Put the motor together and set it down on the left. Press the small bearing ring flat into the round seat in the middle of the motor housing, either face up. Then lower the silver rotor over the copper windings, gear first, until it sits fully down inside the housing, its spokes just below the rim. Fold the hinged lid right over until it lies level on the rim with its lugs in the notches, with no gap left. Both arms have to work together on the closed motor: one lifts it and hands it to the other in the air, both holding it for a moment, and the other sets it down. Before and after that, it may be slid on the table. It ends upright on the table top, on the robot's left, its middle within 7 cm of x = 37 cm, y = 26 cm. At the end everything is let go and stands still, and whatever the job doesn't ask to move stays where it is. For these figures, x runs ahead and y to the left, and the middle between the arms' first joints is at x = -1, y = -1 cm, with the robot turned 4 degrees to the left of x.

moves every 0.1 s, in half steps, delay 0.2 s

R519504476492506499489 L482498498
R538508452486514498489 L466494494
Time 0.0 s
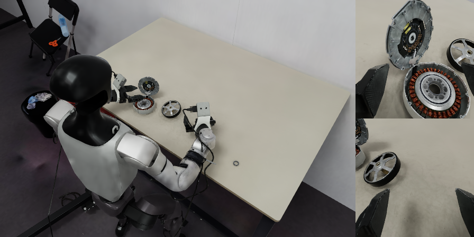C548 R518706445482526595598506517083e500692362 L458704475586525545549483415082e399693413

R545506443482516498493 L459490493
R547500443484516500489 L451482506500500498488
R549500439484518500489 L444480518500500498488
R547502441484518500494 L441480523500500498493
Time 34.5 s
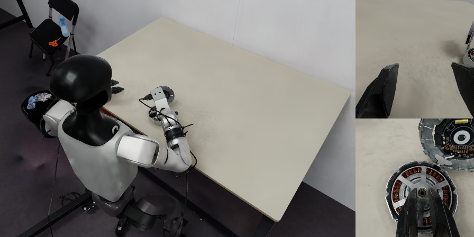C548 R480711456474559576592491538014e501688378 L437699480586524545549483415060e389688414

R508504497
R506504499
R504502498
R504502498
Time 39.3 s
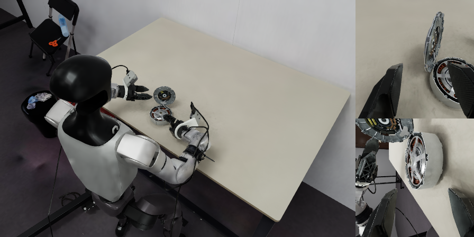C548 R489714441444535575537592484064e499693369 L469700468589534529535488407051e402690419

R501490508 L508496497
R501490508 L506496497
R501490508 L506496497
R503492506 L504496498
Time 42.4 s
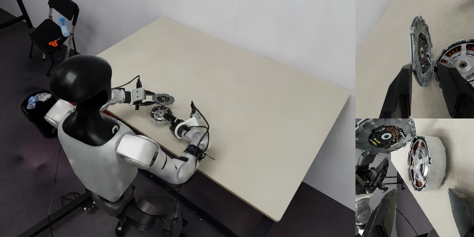C548 R489713442444534576536592486064e500692369 L476700459589535530502562421028e397688420

L493514477541516513500
L492518479541516513500
L492522479541516513500
L492528481539514515500
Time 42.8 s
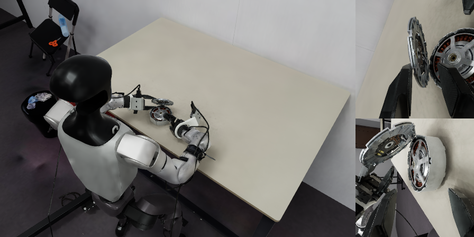C548 R489713442444534576536592486064e500692369 L475702455589534530490579439028e394687419

L492532485539514515500
L491534487538514517500
L489536489538514517500
L477526489525508511500
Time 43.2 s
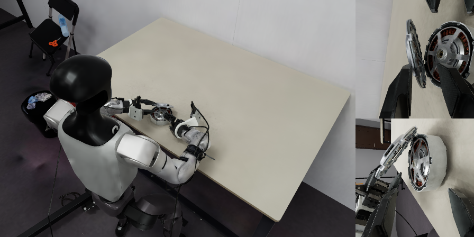C548 R489713442444534576536592486064e500692369 L475706452589534529479589461028e391686419

L467516490513504506500
L461506491
L461500489
L470498495
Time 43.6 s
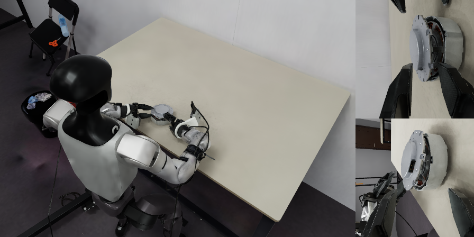C548 R489713442444534576536592486064e500692369 L471709450589535529473592472028e388684418

L484494500
L496480504
L495468506
L511478525501500512500
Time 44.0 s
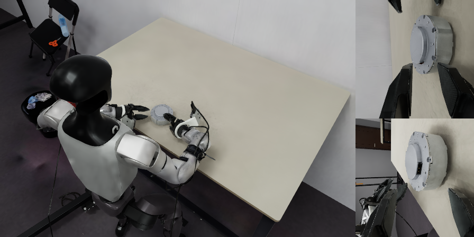C548 R489713442444534576536592486064e500692369 L468709449589534529473592473028e386683417

L521496545504502521500
L525512549505502523500
L508524531500500518500
L507520525500500516500
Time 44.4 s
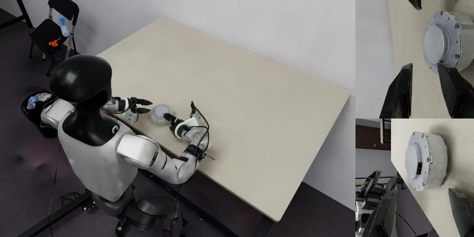C548 R489713442444534576536592486064e500692369 L472704453588538528467592477028e388682421

L507514527502500514500
L509510527503502512500
L505512525501500512500
L504512521501500510500
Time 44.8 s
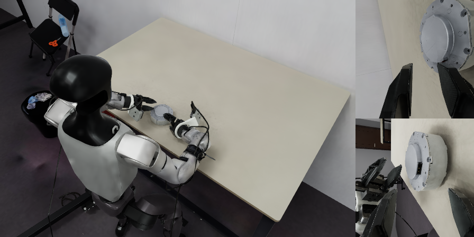C548 R489713442444534576536592486064e500692369 L475706457585546527458589479028e393681425

L504508521501500508500
L504508521501500508500
L504506521501500508500
L502506516501498506500
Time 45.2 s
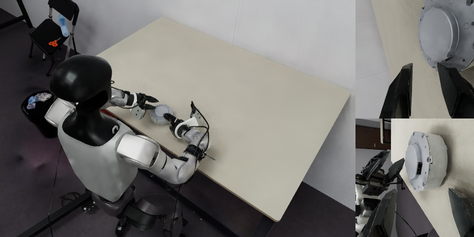C548 R489713442444534576536592486064e500692369 L476707460583550526453586481028e396680428

L498504514
L497502510
L497500510
L497498510
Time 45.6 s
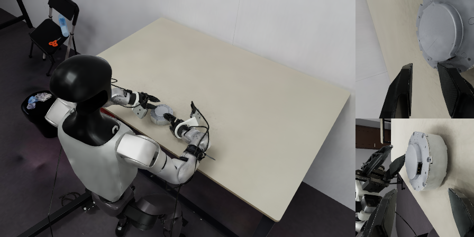C548 R489713442444534576536592486064e500692369 L477708461581552526451585482028e398680429

L497498510
L497498508
L497496508
L498498504
hold
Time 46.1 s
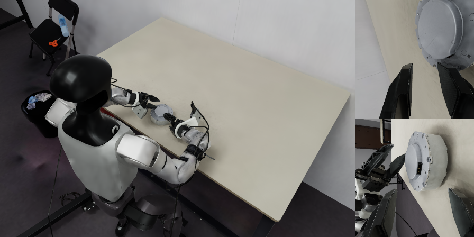C548 R489713442444534576536592486064e500692369 L477708462581552527451585481028e398680429

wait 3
L502514500
L504524500
L504524498
L503520494
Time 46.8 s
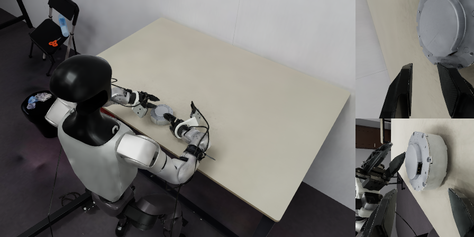C548 R489713442444534576536592486064e500692369 L477708462581552528452586481028e398680429

L499522494
L497522494497502506500
L497520494497502506500
L492522497497502506500
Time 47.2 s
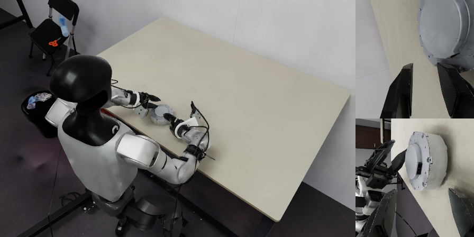C548 R489713442444534576536592486064e500692369 L478709463582549528454587483027e399681428

L488524501495502507500
L488524503495500507500
L483524506495500507500
L481524510495498507500
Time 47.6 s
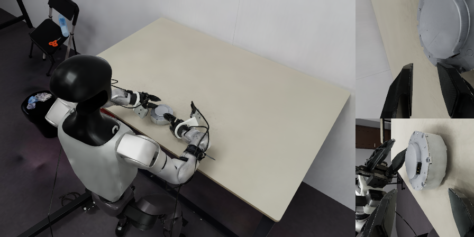C548 R489713442444534576536592486064e500692369 L478709463583548527454587484027e399680429

L479524510495498507500
L481524506497498508500
L483524504497496508500
L486524502497496510500
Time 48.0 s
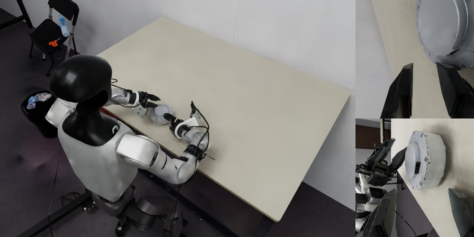C548 R489713442444534576536592486064e500692369 L477709465584548526455588484027e399680429

L486524502495496509500
L486524500495498509500
L486524500495498509500
L488522499497498508500
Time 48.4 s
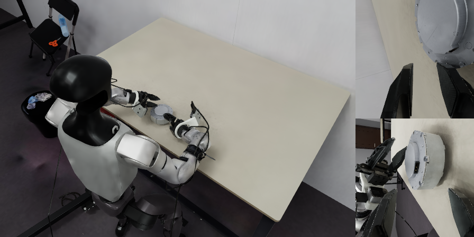C548 R489713442444534576536592486064e500692369 L477709465584548527455588484027e399680429

L490520497497498508500
L493516495497500506500
L495514493495502506500
L497512492
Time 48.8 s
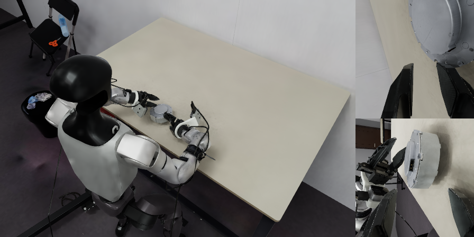C548 R489713442444534576536592486064e500692369 L476710466582549528454587483026e399680429

L499510490
L499510490
L499510490
L499512492
